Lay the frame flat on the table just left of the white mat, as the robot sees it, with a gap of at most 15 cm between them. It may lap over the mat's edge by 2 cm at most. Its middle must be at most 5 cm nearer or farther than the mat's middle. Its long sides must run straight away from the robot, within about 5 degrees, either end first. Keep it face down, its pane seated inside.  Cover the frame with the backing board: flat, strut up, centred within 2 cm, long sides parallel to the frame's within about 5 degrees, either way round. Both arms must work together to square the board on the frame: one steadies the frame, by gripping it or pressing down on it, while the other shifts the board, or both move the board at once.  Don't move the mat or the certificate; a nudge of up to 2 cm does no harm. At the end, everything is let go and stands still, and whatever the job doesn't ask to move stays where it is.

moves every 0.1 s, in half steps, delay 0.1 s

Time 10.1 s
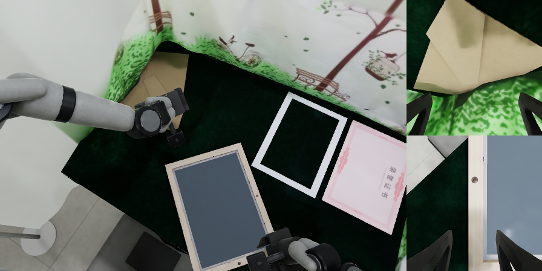C569 R537707243459590487471500596046e533618181 L466696348477586546410499457089e415595298

L504536519490494494500
L506528515492496495500
L506524510492498495500
L506518506494500497500
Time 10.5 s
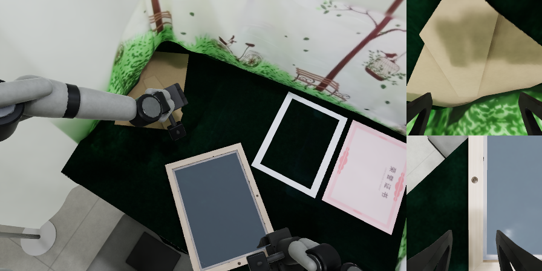C569 R537707243459590487471500596046e533618181 L465703352478589539412499452089e415601299

L503514505
L506512506498500497500
L508512505496500498500
L504512507496498498500
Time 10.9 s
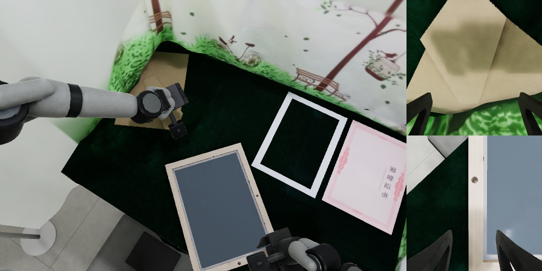C569 R537707243459590487471500596046e533618181 L466705354479591536413499451089e416604299

L502510508
L503512505497500499500
L504508502
L504504500
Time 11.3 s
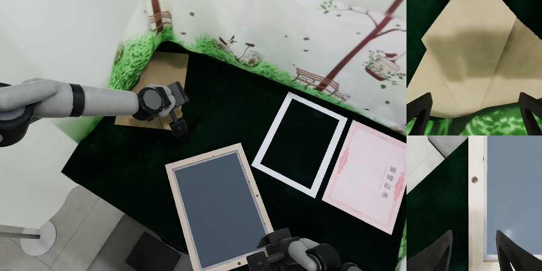C569 R537707243459590487471500596046e533618181 L466707355480592534413500450089e417606299

L504502500
hold
hold
hold
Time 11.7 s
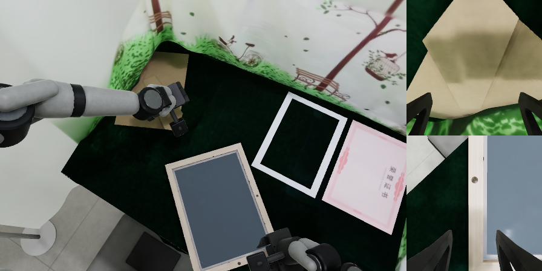C569 R537707243459590487471500596046e533618181 L467708355480592534413499450089e417606299

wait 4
R498502501 L501502502
R496506500 L505506504
R494508501 L506510506501500497500
R494510501502502499500 L508510505
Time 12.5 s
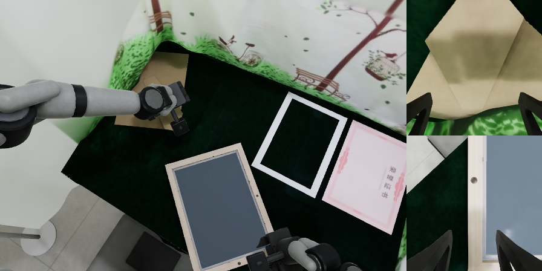C569 R537708243459590487470500595046e533618181 L467708356480592534413500451089e418607299

R494510501 L506510506
R495508499 L505506504
R495508496 L503508501
R495510496 L501510502
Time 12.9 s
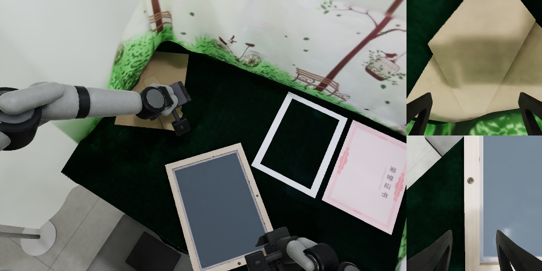C569 R536709244459591489471499596046e533619181 L468710357481592534413500451089e419609299

R494514497 L498512504
R494514497 L498510504
R494512497 L499510503
R492514498 L500510504
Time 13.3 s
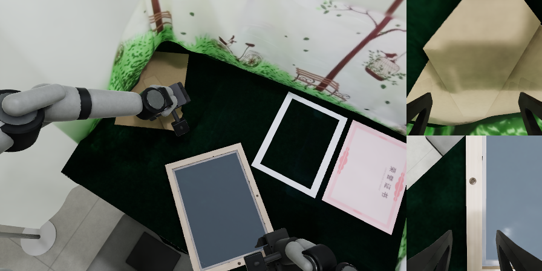C569 R536710243460591488471500596046e533619181 L467712357481592534413500451089e419611299

R492514498 L500512504
R490514499 L500512504
R491514501 L499512503
R490514499 L499510503
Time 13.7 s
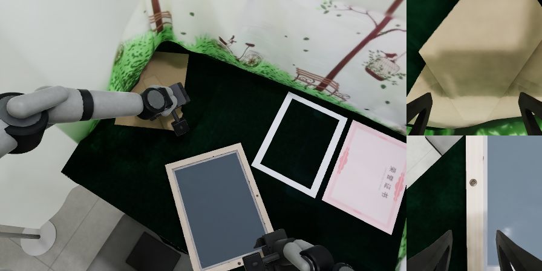C569 R535712243460591488471500596046e532620181 L467714358481592534413500451089e420612298

R492512498 L499508503
R494510497 L499508503
R495510499 L500510504
R494508501 L499510503
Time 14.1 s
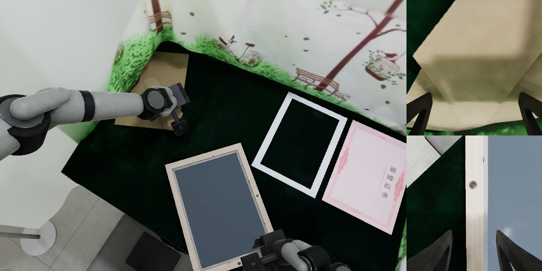C569 R535713242460591488471500596046e532621181 L467715359481592535413500451089e420613298

R500500500 L500500500
R500500500 L500500500
hold
hold
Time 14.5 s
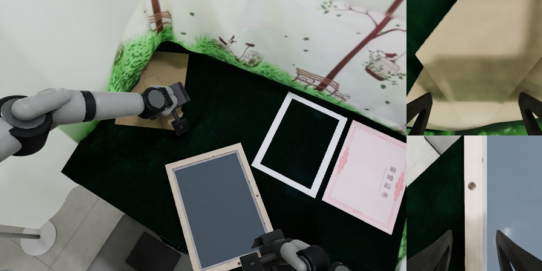C569 R534714243460591488471499596046e532622181 L467715360481592535413501451089e421614298

R499504498
R499508498
R497506499500500500460 L500502500500500500460
R499506498500500500460 L500502500500500500460
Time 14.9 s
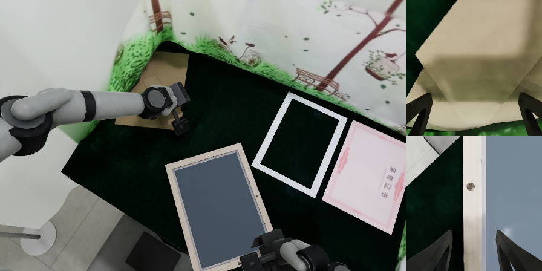C569 R534714243459591488471499596040e532622181 L467715360481592535413500451083e421614298

R501504497500500500467 L500500500500500500460
R501504497500500500483 L502500499500500500460
R502504499500500500483 L502500499500500500460
R502504499500500500483 L502500499500500500460
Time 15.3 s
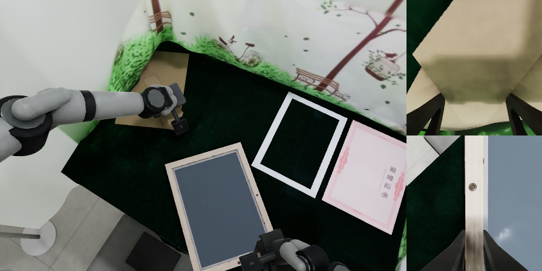C569 R534714243459591488471499596018e532622181 L467715360481592535413500451063e421614298

R502504499 L510496489500504500490
L518494480500508500490
R502504499 L536492462500516500490
L546494452500520500490
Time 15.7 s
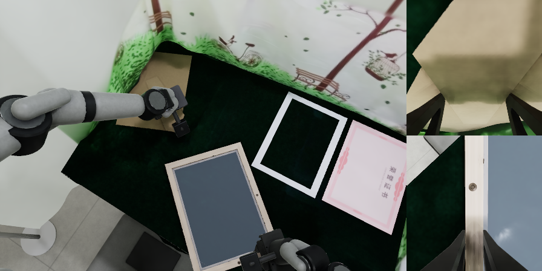C569 R534714243459591489471499596018e532622181 L469715357482592535411500454063e421613298

L541486452502522499490
L537476457502524499490
R499500498 L508456482502522499490
R499498498 L486442504504516500490
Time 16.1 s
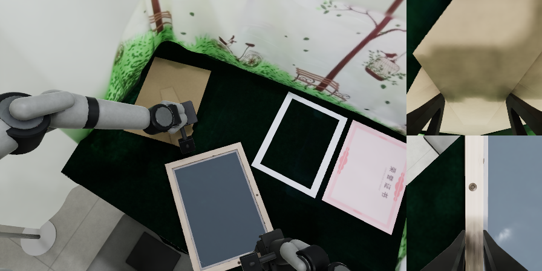C569 R534714243459591489471499596018e532622181 L478714345489593536405500470063e420610298

R501496497 L468444521504510500490
R500494500 L469458518503510501490
R500490500 L476470507500510500490
R500490500 L479478503500510500490
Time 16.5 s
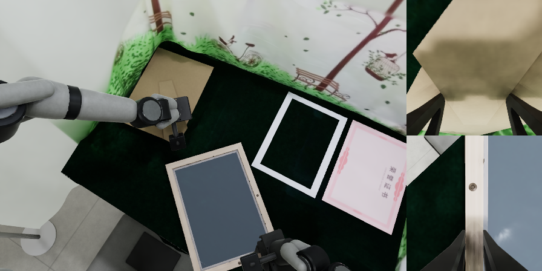C569 R534714243460591488471499596018e532622181 L474705347493592538402500481063e415601299

R497490499 L482480506502508499490
R497492502 L485480509503506501490
R498492504 L488482507503506501490
R498492504 L492484507
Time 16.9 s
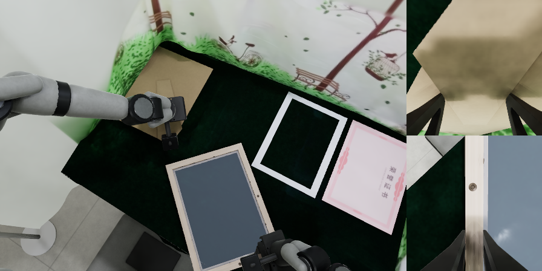C569 R534713242460591488471500596018e532621181 L471703346494592538401500485063e412598299

R498490504 L490488506502506499490
R498488504 L487492505502508499490
R498488504 L484492505503510501490
R498490504 L490492506
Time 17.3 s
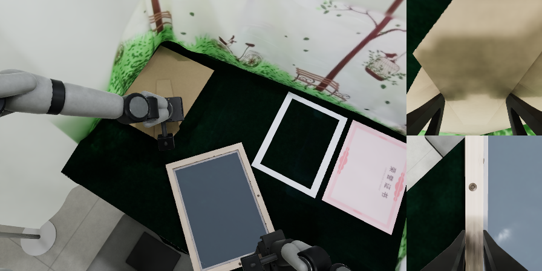C569 R534712242460591488471499596018e532620180 L470703346497592538401501490063e410597299

R498494504 L497490506
R498494504 L499492505
R498494504 L499492505
R496494505 L499492505
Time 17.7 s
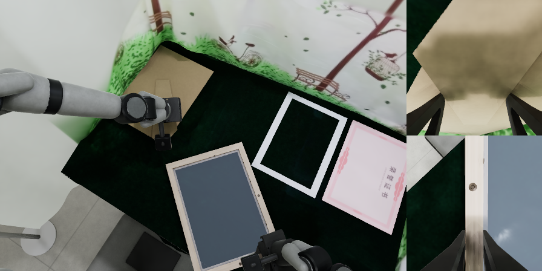C569 R534712242460591488471499596018e532620180 L469703346497592539400500492063e410596299

R497496502 L500494507
L499496505
hold
hold
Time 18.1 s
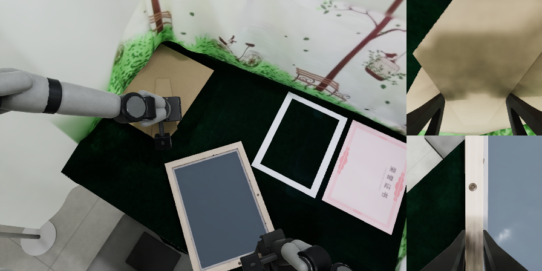C569 R534711243459591489471499596018e532620180 L469702346497592539400500492063e409596299

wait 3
R484500521500506500490
R469500542500510500490
R456498559500514500490
R452498564501516502490
R457498553503514501490
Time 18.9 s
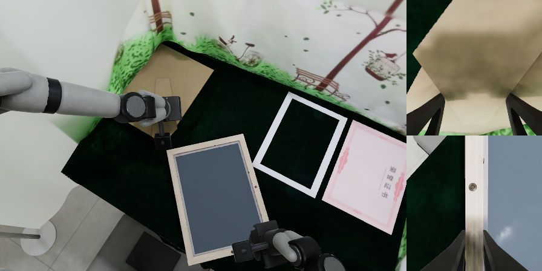C569 R529711250459591492480500598018e532621181 L469702346497592539400501492063e409595299

R457498553502518499490
R455500557500522500490
R461498551503516501490
R462498553504518502490
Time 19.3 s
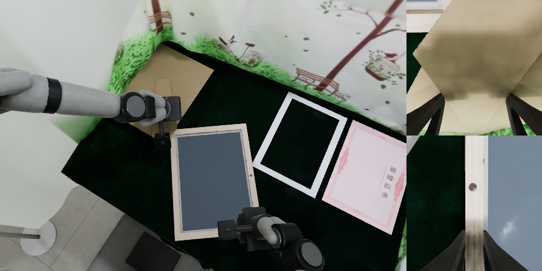C569 R521712260459591496493501600018e532624183 L469702347497592539400501492063e409595299

R461498560503524501490
R466498553504520500490
R464496554504518500490
R467500562503524501490
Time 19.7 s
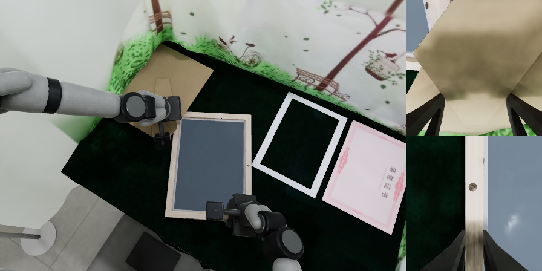C569 R513711270458591502509502600018e531628186 L469702347497592539400501492063e409595299

R473498556504520500490
R470496560504518500490
R475498568503522498490
R477498567503522498490
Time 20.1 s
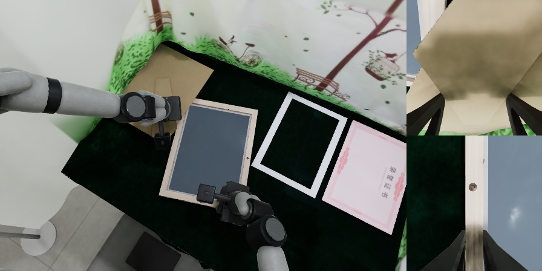C569 R508712280459591509526502597018e529634190 L469702347497592539400501492063e409595299

R482496571506520499490
R491500575503522498490
R492498581503522498490
R497500578503518498490
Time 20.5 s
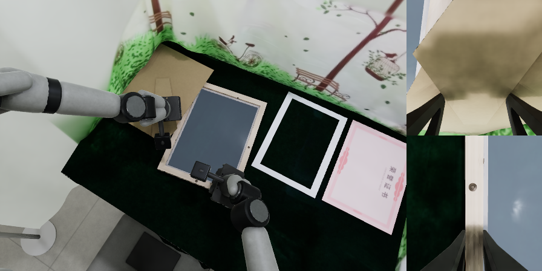C569 R505712291460591515538502592018e527640197 L469702347497592539400501492063e409595299

R503502572503514498490
R507504563503510498490
R506502550503508498490
R503500533
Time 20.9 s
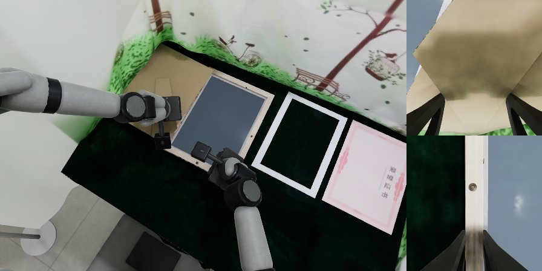C569 R505713303462591519546501589018e523645206 L469702347497592539400501492063e409595299

R511498526
R515500526
R521498527
R513496522
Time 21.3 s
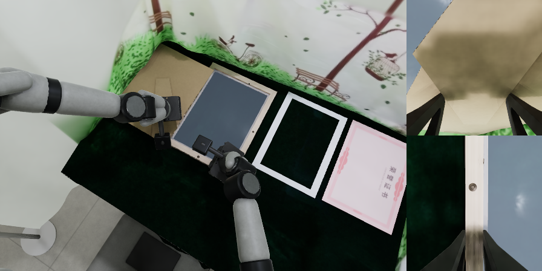C569 R506714308463591520548501588018e522646210 L469702347497592539400501492063e409595299

R509496520502502499490
R510496517
R509500511
R509506507
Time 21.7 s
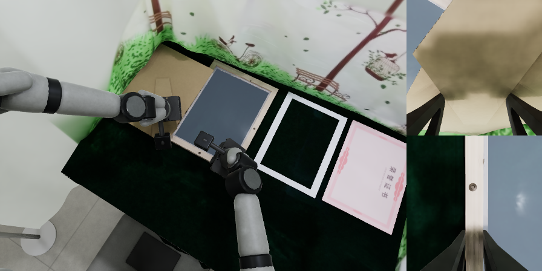C569 R507714310462590521549501587018e521646212 L469702347497592539400501492063e409595299

R508510505
R505508504
R504506502
R504504502
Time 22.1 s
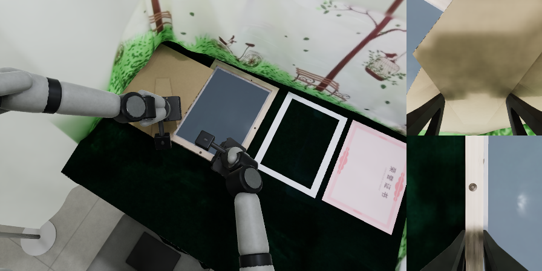C569 R507714311463590521549500587018e521646213 L469702347497592539400501492063e409595299

R504504502
R504504502
R503504501
R504504500
R504502500
R504502500
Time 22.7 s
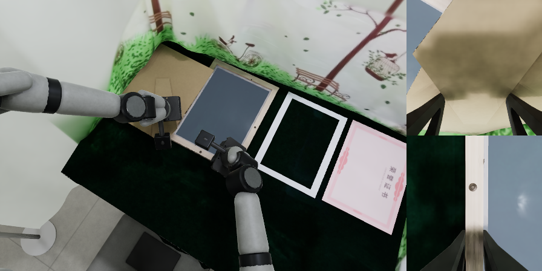C569 R507714311463590521549500587018e521647213 L469702347497592539400501492063e409595299

R504502500
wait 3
R502502499499500498523
R500502500499500498523
R499500498500500500521
R496500498501500502505
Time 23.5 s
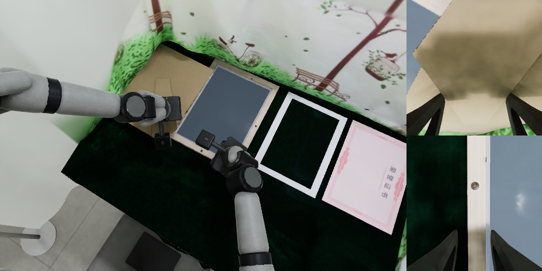C569 R508714311464591521549499587038e521647213 L469702347497592539400501492063e409595299

R495500499
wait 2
R497476499
R497450499
R523446496503488494496
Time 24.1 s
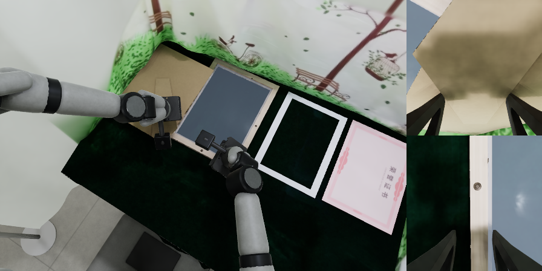C569 R508713311464591522549499587038e521646212 L469702347497592539400501492063e409595299

R549454489508476486500
R570472484513472483490
R574484480512472481493
R570490482512472481490
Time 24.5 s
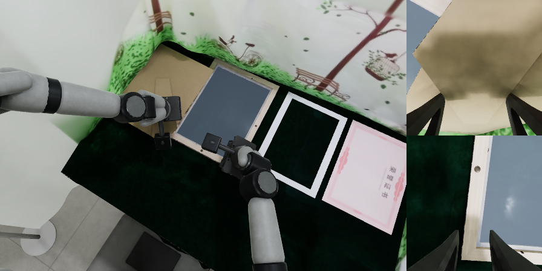C569 R515706309467592523535490593030e525641209 L469702347497592539400501492063e409595299

R570490482512472481494
R574488484512472481489 L524500493
R575486486514472480493 L547500486
R566488489513476483490 L567502479500498500490
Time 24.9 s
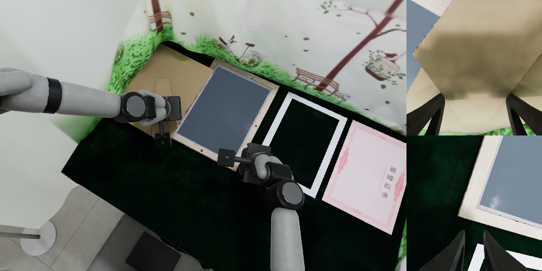C569 R530705304473593524510478597015e528637205 L471701347497592540400500491063e411596299

R558488489512480486494 L580502471
R547490493509482488500 L571504474
R549488492508482486500 L566506477
R550486494511480487500 L569506480500496500490
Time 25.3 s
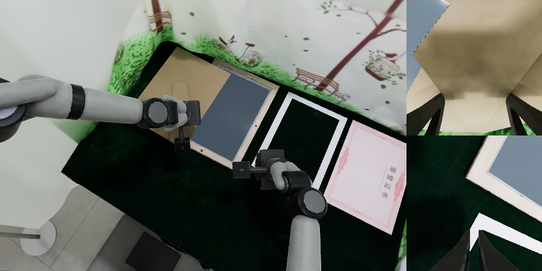C569 R538705302477594527497472596009e529635204 L484701343497592539400500492063e419599298

R546486496511482487500 L568506478
R539490495507488489491 L569510475
R527490498505488492491 L567516476
R523490500506490494500 L565518476
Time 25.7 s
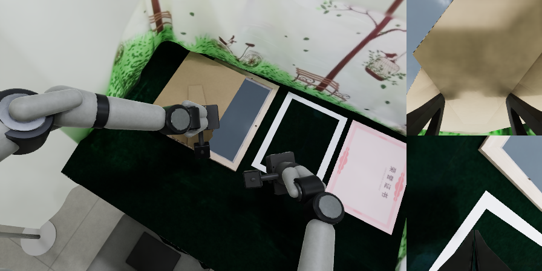C569 R546704300480594529484468593001e530633204 L497702340497591540400501490063e428604295

R517488506504496495500 L540514477
R503490510 L532512479
R501492506 L530512484498498501490
R503492505 L530512492
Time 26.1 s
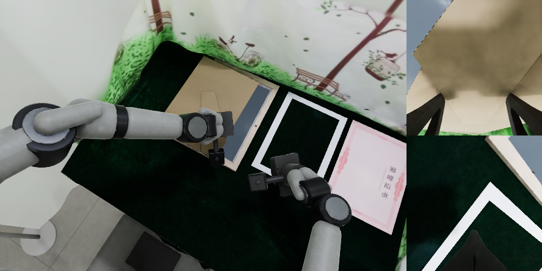C569 R548704299481593530481466592000e530633205 L506704337497592540400501491063e435609291

R503494505 L527512486
R502494503 L527512479
R502494503 L520508483
R501496502 L513508490
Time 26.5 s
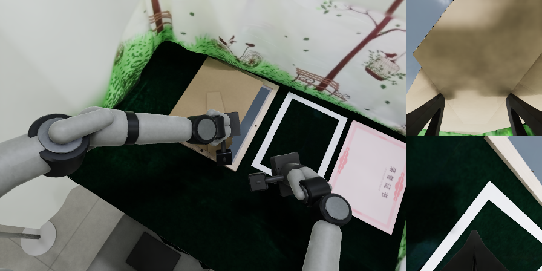C569 R548703299482593531481466592000e530633205 L510705336497592540401501490063e440611288

L512508493
L511506491
L512506488
L513506490
